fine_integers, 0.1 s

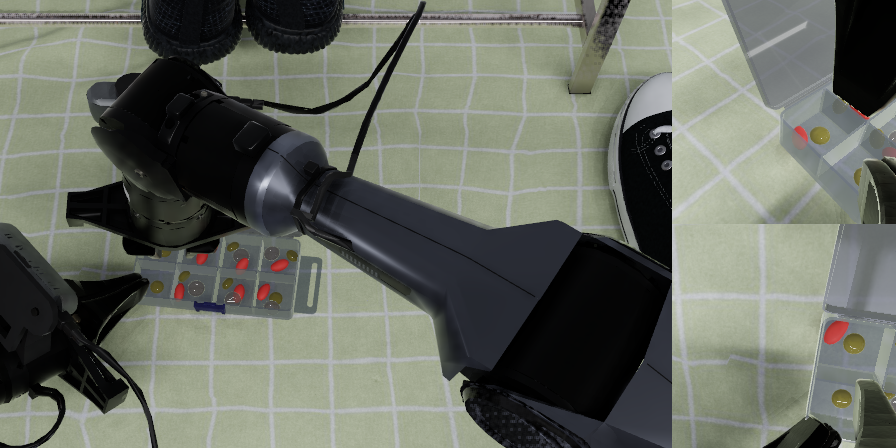R 306 109 51, 9 12 -99, 3 -99 -12, 19. L 270 144 31, 61 -65 -45, -72 -69 1, 0. Camera 12 -1 714, 42 -3 -91, -1 -100 2
30566,10861,5114,-30182,-387,-1342,1880,27001,14435,3053,21846,-9278,13335,0

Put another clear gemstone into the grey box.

30478,7155,6401,-30233,-2525,-1105,2496,27204,14616,2396,22081,-9217,13195,0
